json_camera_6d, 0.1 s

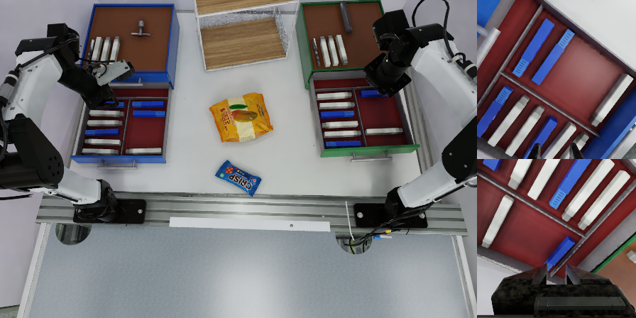R 391 -203 847, 17 13 98, -61 -77 21, 23. L -352 -164 845, 25 21 95, 57 76 -32, 22. Camera 898, 0 -35 -94
{"right": {"position": [0.391, -0.203, 0.847], "rotation": [-0.775, 0.630, 0.056, -0.608, -0.766, 0.209], "gripper": 0.023}, "left": {"position": [-0.352, -0.164, 0.845], "rotation": [0.784, -0.616, -0.077, 0.566, 0.761, -0.317], "gripper": 0.022}}

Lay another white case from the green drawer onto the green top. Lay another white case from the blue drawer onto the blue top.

{"right": {"position": [0.404, -0.172, 0.846], "rotation": [-0.852, 0.508, 0.126, -0.463, -0.844, 0.270], "gripper": 0.022}, "left": {"position": [-0.339, -0.125, 0.858], "rotation": [0.856, -0.497, -0.140, 0.416, 0.825, -0.382], "gripper": 0.022}}
